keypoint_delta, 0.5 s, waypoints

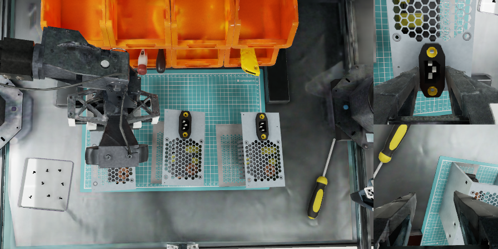R 321 574 -25, -34 93 -16, -89 -37 -26, 39. L -132 635 100, -22 95 -23, -97 -24 -7, 24. Camera 806, 2 99 16, 100 -2 0

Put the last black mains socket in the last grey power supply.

R500500500504502501496498499 L498510500505500500493498499
